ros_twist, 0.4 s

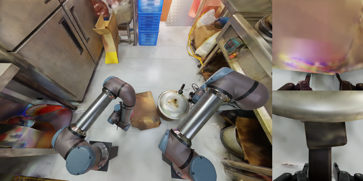R 558 -560 173, 1 -2 -100, 95 32 0, 50. L 372 172 25, -1 -18 -98, -95 -31 7, 48. Camera 91 1 1217, 48 6 -88, 7 -100 -3

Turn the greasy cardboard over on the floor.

right_twist: {linear: {x: 0.000, y: -0.001, z: 0.000}, angular: {x: 0.00, y: 0.00, z: 0.00}}
right_gripper: {position: 0.011}
left_twist: {linear: {x: 0.001, y: -0.006, z: 0.033}, angular: {x: -0.43, y: 0.22, z: -0.07}}
left_gripper: {position: 0.048}
